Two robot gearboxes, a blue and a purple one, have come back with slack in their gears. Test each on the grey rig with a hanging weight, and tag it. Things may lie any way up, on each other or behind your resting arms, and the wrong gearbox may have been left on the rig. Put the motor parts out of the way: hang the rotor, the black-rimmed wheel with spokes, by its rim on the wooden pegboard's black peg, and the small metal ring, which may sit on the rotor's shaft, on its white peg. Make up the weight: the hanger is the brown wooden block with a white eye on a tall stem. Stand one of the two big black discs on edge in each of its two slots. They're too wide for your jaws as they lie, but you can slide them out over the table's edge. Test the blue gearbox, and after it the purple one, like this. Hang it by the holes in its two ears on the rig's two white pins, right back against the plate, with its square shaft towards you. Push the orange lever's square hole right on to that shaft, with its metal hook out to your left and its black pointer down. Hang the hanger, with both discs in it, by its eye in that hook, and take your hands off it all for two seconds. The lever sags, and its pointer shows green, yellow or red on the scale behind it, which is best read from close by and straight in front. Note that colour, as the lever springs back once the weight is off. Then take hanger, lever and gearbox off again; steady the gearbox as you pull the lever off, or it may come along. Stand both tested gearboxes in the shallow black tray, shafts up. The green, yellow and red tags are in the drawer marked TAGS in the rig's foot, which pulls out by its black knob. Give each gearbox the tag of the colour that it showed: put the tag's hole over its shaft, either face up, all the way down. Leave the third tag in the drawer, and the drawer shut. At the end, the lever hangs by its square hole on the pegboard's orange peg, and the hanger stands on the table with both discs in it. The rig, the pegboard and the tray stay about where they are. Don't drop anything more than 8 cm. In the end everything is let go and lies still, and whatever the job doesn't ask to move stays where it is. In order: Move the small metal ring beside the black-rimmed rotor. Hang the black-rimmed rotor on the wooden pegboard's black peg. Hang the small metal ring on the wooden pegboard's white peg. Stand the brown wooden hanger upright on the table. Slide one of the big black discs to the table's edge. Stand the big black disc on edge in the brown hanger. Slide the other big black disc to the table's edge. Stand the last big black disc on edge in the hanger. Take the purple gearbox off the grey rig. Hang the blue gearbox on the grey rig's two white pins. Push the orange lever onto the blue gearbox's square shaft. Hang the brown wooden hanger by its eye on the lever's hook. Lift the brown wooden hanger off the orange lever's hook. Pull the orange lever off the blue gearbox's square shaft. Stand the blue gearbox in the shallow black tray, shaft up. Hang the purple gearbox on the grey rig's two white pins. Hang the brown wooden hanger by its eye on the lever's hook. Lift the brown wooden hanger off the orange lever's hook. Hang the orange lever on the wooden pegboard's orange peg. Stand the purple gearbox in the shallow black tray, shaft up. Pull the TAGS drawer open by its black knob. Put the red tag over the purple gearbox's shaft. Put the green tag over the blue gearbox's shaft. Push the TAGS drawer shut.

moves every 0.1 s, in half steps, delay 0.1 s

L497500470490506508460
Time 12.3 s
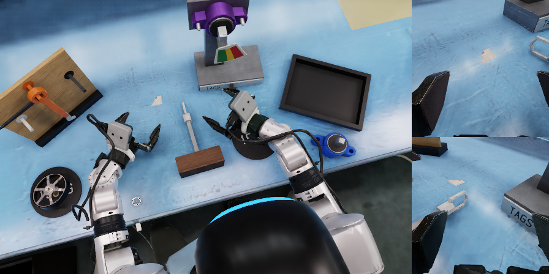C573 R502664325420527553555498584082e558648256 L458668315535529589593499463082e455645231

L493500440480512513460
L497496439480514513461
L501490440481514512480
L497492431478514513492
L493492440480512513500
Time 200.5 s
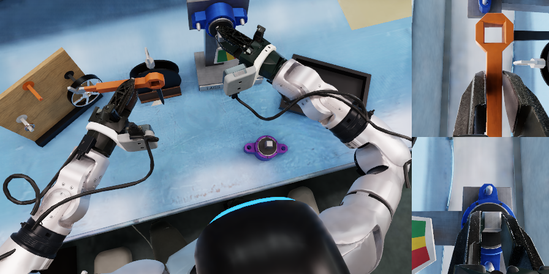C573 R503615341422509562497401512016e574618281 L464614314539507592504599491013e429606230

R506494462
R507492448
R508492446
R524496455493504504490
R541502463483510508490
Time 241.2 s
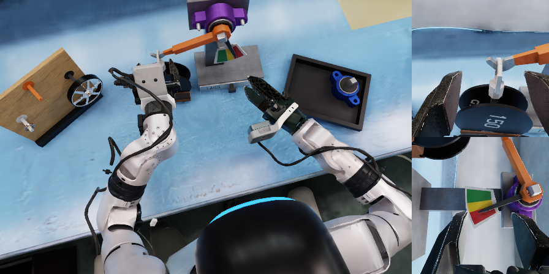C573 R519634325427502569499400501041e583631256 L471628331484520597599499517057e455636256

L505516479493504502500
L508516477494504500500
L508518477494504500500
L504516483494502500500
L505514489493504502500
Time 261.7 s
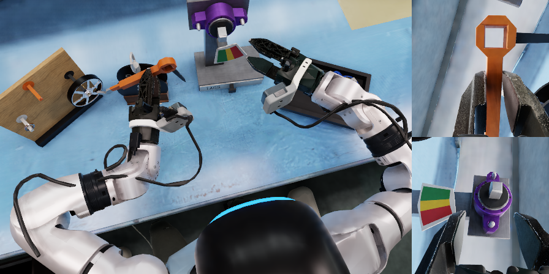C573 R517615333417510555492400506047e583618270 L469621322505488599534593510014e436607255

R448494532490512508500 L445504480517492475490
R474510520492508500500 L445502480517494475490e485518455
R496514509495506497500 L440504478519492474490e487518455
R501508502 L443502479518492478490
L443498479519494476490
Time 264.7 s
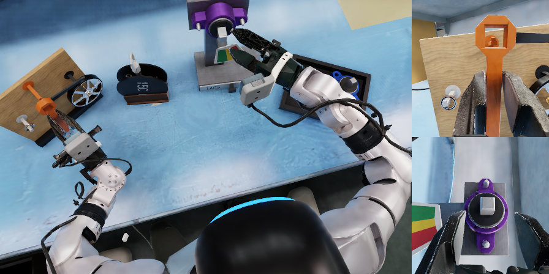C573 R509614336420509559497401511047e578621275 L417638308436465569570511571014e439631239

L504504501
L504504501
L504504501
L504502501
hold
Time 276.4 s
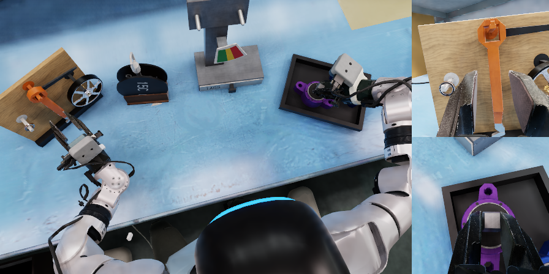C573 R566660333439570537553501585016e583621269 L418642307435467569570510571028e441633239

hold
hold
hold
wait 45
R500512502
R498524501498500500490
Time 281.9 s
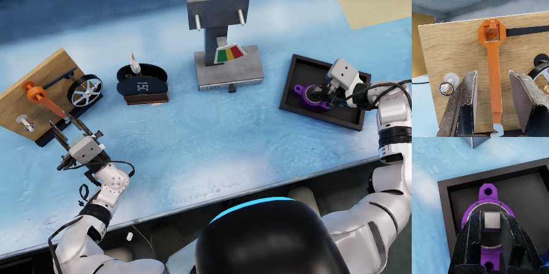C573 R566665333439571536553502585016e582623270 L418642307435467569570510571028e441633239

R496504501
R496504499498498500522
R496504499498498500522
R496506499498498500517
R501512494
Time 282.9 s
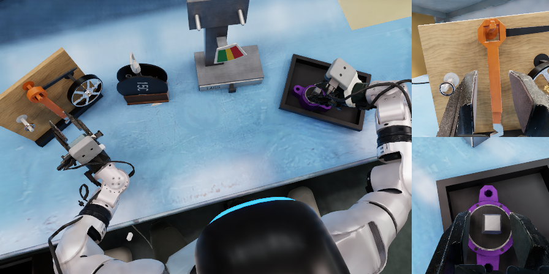C573 R566665333440571536552501585037e582623270 L418642307435467569570510571028e441633239

R496412483503516505505
R453398492508530508505
R412404498510538511500
R400412503510542509500
R409440501508542508500
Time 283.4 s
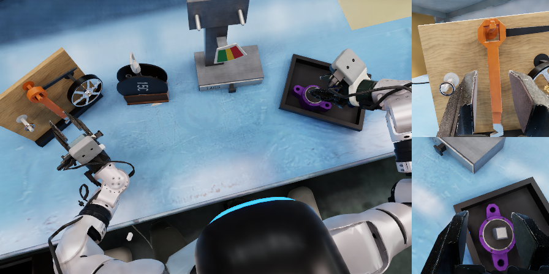C573 R559648331445568548566500575041e586619264 L418642307435467569570510571028e441633239

R420466496505540505500
R446486494501532502500
R450498493500532500500
R446504494500536498500
R446506492500528500500
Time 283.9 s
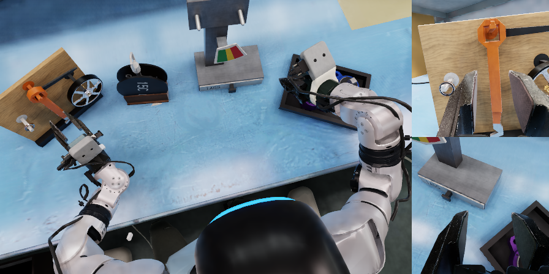C573 R542641332459562567585499553041e575630271 L418642307435467569570510571028e441633239

R443516489500524502500
R436528494501528502500
R433526495503526503500e460528496
R446536501506524501500e475524485
R449554499504520501500
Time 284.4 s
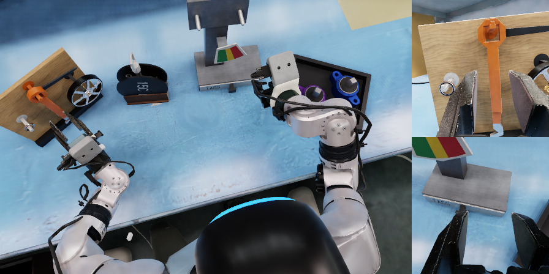C573 R529645331473560575594500534041e562638273 L418642307435467569570510571028e441633239

R450562502506520501500
R465542501506514500500
R475538502504512499500
R477536500504508501500
R477538500502506500500
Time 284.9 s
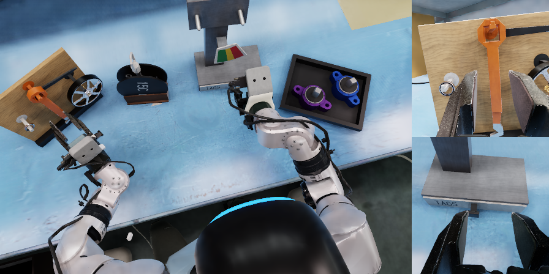C573 R521656331482558579598501522041e557644269 L418642307435467569570510571028e441633239

R480530499504506501500
R480524499
R482520497
R484516498502502500500
R485516496
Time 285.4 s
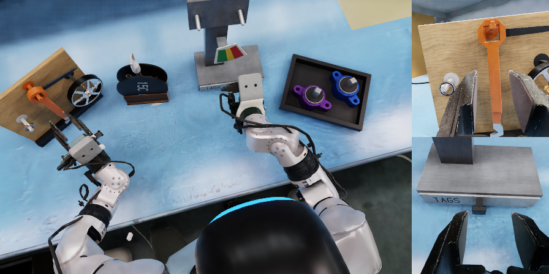C573 R519663332486557581599501517041e555645266 L418642307435467569570510571028e441633239

R485516496
R485514496502502500500
R485510494
R487504495
R491502496
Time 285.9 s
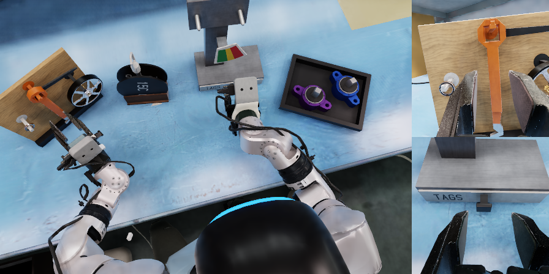C573 R517666332487557581599501515041e553646265 L418642307435467569570510571028e441633239

R491500496
R491500496
R491500496
R491498496
R494498499
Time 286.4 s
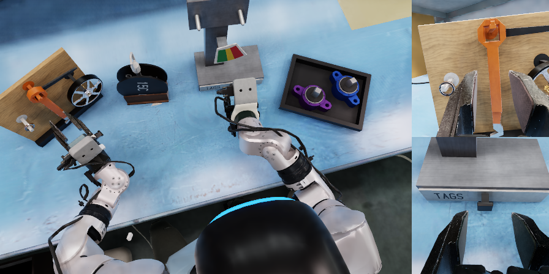C573 R517666331487557581599501515041e553646265 L418642307435467569570510571028e441633239

R496498499
hold
hold
R498514510
R497528520498500500500
R497536526
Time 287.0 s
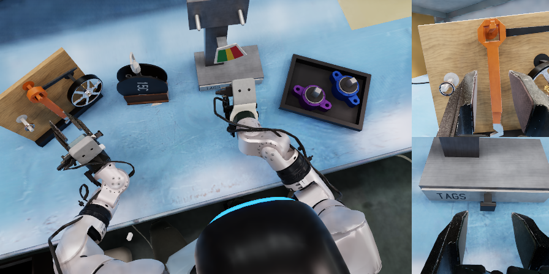C573 R516667332487557581599501515041e553646265 L418642307435467569570510571028e441633239

R497530526
R498524522
R497520520
R498512516
R499508512
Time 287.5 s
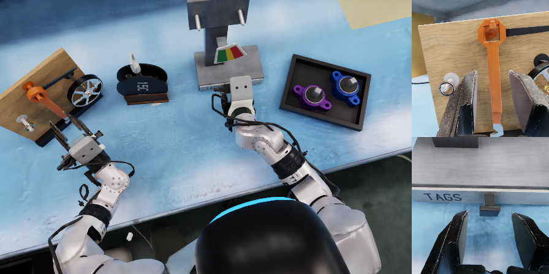C573 R515673336487558581599501515041e552646267 L418642307435467569570510571028e441633239

R500502508
R499500506
R497496503502500500460
R497496503502500500460
R499496504502500500474
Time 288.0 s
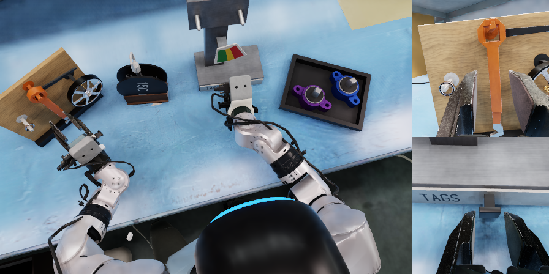C573 R515675337487558581599501515023e551645267 L418642307435467569570510571028e441633239

R499496504502500500481
R499496504502500500481
R501496502502502499481
R504496485
R505498464
R507498448
R508496444
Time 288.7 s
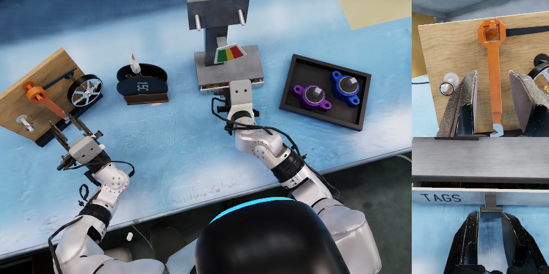C573 R516675334487557581599501515020e552646265 L418642307435467569570510571028e441633239

R505496464
R504498468
R504498468
R505498464
R502498476
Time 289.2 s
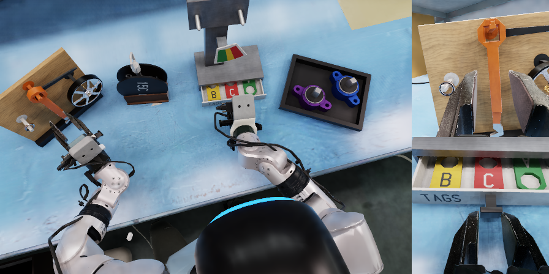C573 R517674325487557581599501515020e555648258 L418642307435467569570510571028e441633239

R503498480
R503498482
R503498480
R503498480
R503498480
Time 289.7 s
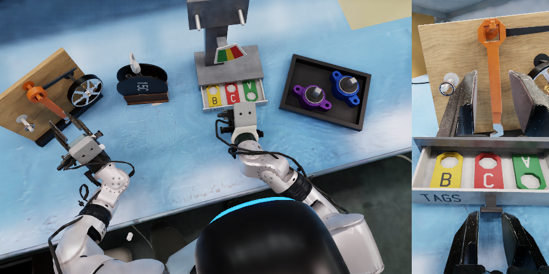C573 R517674321487557581599501515020e556649255 L418642307435467569570510571028e441633239

R503498480
R502498484
R501498490
R501498496
R501498496
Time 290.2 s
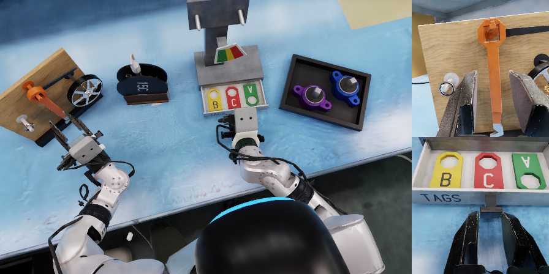C573 R518674318488557581599501515020e557649253 L418642307435467569570510571028e441633239

R501498496
R501498496
hold
hold
hold
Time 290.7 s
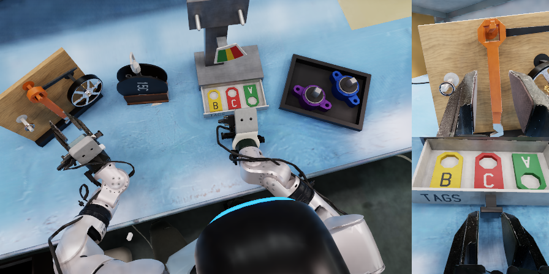C573 R518674318487557581599501515020e558649252 L418642307435467569570510571028e441633239

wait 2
R500498502500500500523
R500498502500500500523
R500502500498500501517
R501510496
R501510496
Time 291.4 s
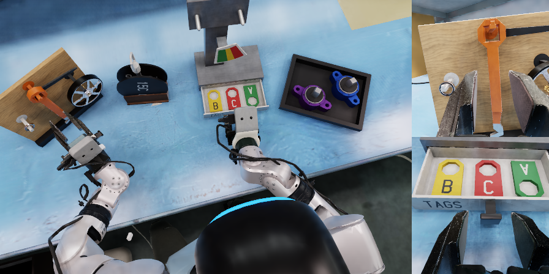C573 R518673319487555582599501515041e558649253 L418642307435467569570510571028e441633239

R501510496
R501506496
R504482478
R506458462
R501458482502498500506
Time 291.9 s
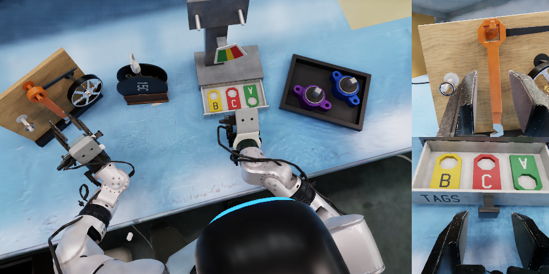C573 R519672316488557581599500514041e558649252 L418642307435467569570510571028e441633239

R496472509504498501506
R496490524
R498496522
R499498518
R498496516
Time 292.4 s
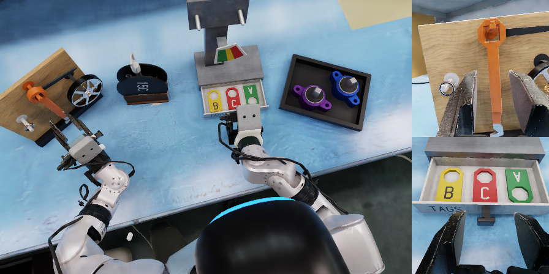C573 R519668318488556582599500515046e557649254 L418642307435467569570510571028e441633239

R498496516
R498496516502500500500
R497498514
R498498508
R497496505
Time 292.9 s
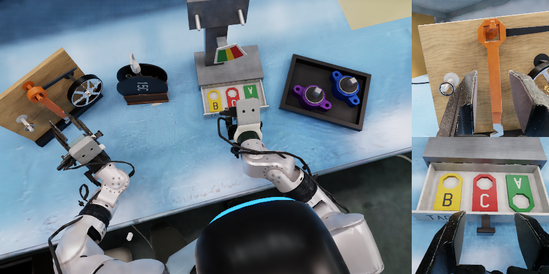C573 R518667321488556582599500515046e557648256 L418642307435467569570510571028e441633239

R497496503
R499496504
R499496504
R499496504
R499496504
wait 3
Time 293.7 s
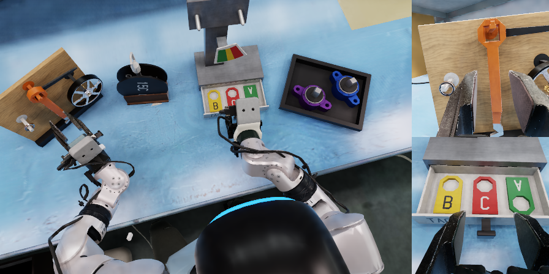C573 R518667321488556582599500515046e557648257 L418642307435467569570510571028e441633239

hold
R498512510
R493522519
R494522517
R497522514
R497520512
R498522510
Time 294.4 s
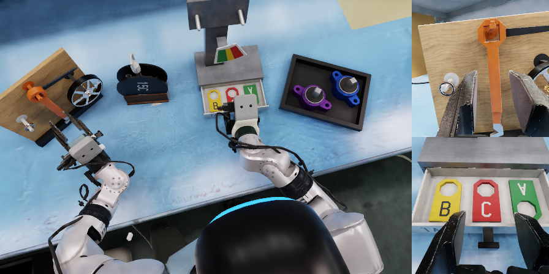C573 R517670325488554583599501514046e556648258 L418642307435467569570510571028e441633239

R499522504
R498526500492498498500
R499530498493498496500
R500534498491498496500
R501538496491496496500
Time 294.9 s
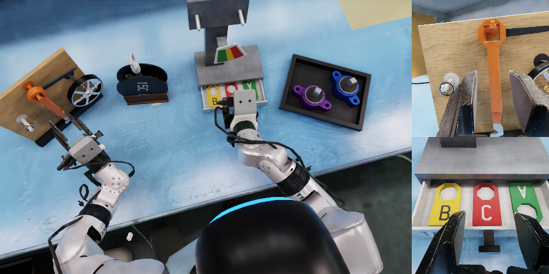C573 R517670329488551585599502513046e555648260 L418642307435467569570510571028e441633239

R500538492489496495500
R502538486489496495500
R503538480487498495500
R503536480487498495500
R504538478485496494500
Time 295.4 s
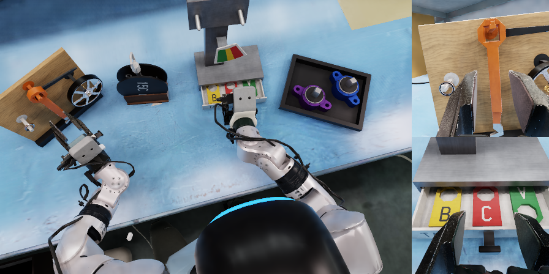C573 R516670331488549586599502513046e554648261 L418642307435467569570510571028e441633239

R504538478485496494500
R504538478485496494500
R502538478485496494500
R502538478485496494500
R502538478485496494500
R502538478485496494500
R502538478485496494500
R502538478485496494500
R504538478485496494500
R500500500500500500500
hold
R500504498
R501506496
R503500482
R505494466494498499500
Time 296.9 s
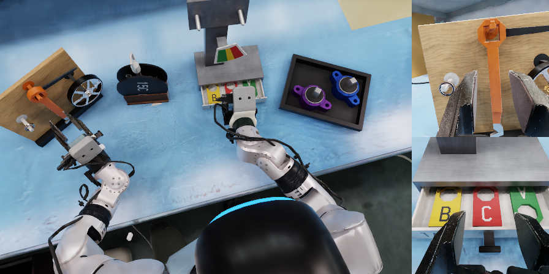C573 R516670331488549586599502513046e554648261 L418642307435467569570510571028e441633239

R502498451486496497500
R501504449481494495500
R502518468485496496500
R500528485492498498500
R500532498
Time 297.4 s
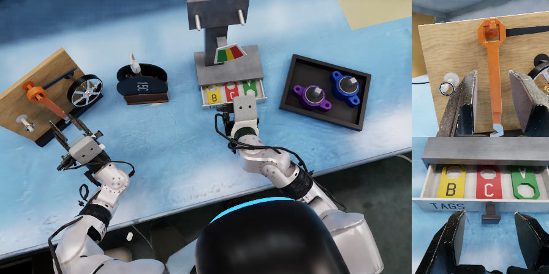C573 R517670323487557581599501515046e556648258 L418642307435467569570510571028e441633239

R500528502
R500516502
R500510500
R499504498498498500460
R499502498498500500460
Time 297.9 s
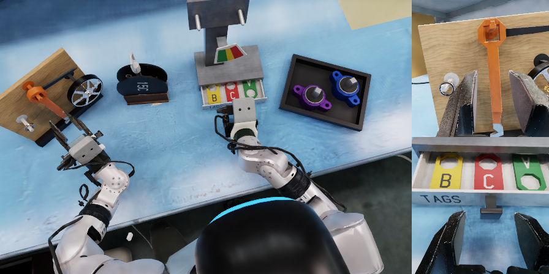C573 R517674324488557581599501515039e556648257 L418642307435467569570510571028e441633239

R499502498498500500468
R499500498500500500481
R499500498500498500481
R499500498500498500481
R499500487
R501500480
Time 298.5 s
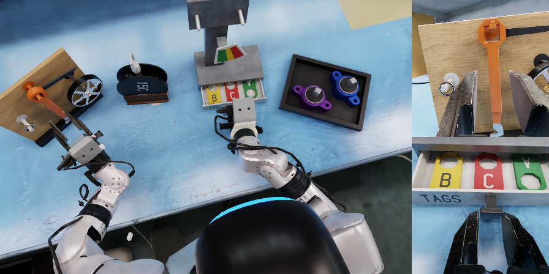C573 R517675323488558581599501515020e556648257 L418642307435467569570510571028e441633239

R502500478
R500500485
R499500487
R500500485
R500500484
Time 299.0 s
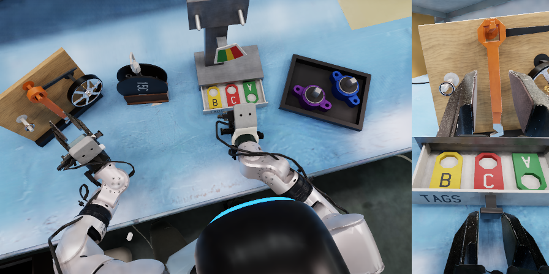C573 R518675320488558581599501515020e557649254 L418642307435467569570510571028e441633239

R501500482
R499500487
R500500494
hold
hold
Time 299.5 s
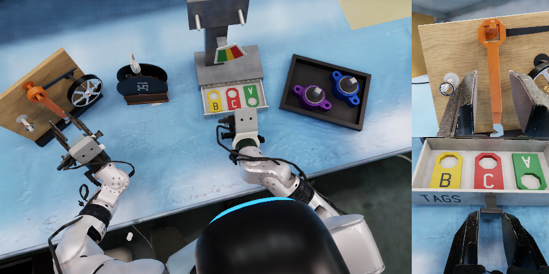C573 R518675318488558581599501515020e557649252 L418642307435467569570510571028e441633239

hold
R499500498500500500522
R499500498500500500522
R500500500500500500517
hold
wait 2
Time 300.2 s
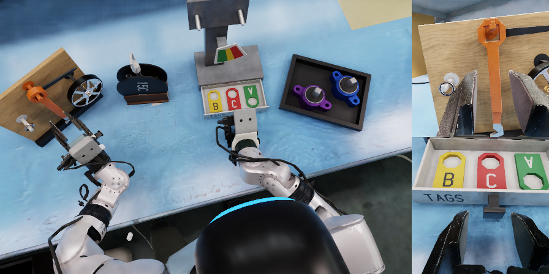C573 R517674317487558581599501516040e558649252 L418642307435467569570510571028e441633239

hold
R507474479
R510448459
R529424485495492505500
R550416523492486508500
R564420556487480511500
R565426568484480514500
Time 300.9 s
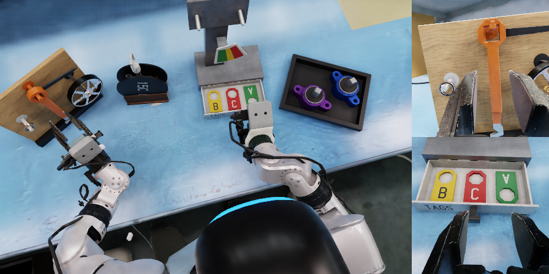C573 R524661318483559579598503519040e561647255 L418642307435467569570510571028e441633239

R520472557476490506500
R478514538469502500500
R464534518472504495500
R470540505480506491500
R472536497486506490500
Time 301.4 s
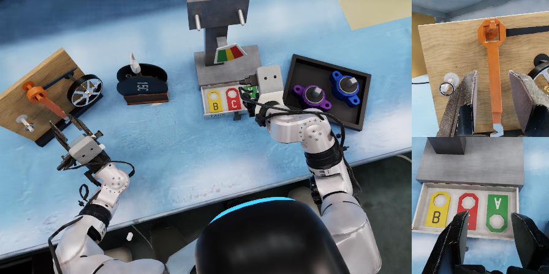C573 R525658328480570568597507521040e560641270 L418642307435467569570510571028e441633239

R469528498491506494500
R479520501496506493500
R481514501497504495500
R483510502497504497500
R484508504497504497500
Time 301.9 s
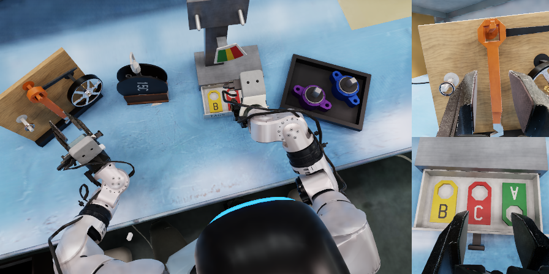C573 R520664326485575564598504518040e554643271 L418642307435467569570510571028e441633239

R486506505
R487506503499502498500
R485506502499502498500
R487502503
R493498504
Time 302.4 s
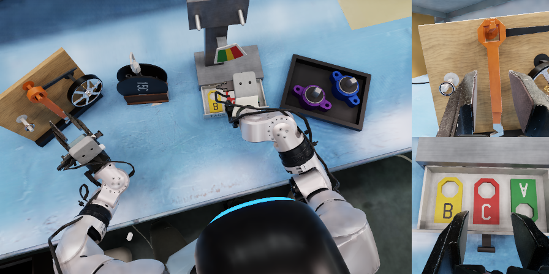C573 R517666326488577563599502516040e551643272 L418642307435467569570510571028e441633239

R497496503
R495494503
R495494503
R495494503
R497496503
hold
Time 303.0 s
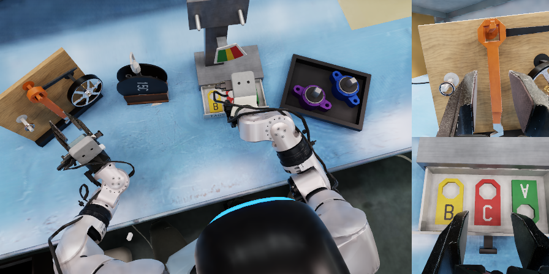C573 R517666327489577563599502515040e550643272 L418642307435467569570510571028e441633239

hold
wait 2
R500512508
R500524516
R500520515
R503518513
